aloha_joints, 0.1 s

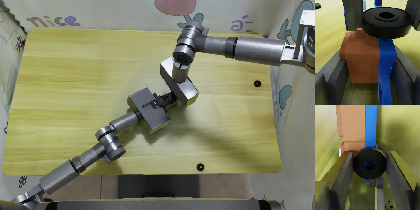R joints -7 98 -20 -59 94 70 124, 439 -69 60, 0 0 -100, -83 -56 0, 25. L joints -85 -92 146 -91 4 19 1, 441 -58 23, 53 -78 -34, -83 -56 0, 27. Camera 87 2 995, 32 0 -95, -1 -100 0
[-1.476, -1.602, 2.542, -1.585, 0.076, 0.333, 0.024, 0.33, -0.130, 1.712, -0.357, -1.035, 1.635, 1.213, 2.167, 0.32]

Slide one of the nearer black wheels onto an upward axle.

[-1.476, -1.602, 2.542, -1.585, 0.076, 0.333, 0.024, 0.17, -0.137, 1.715, -0.359, -1.031, 1.630, 1.210, 2.171, 0.14]
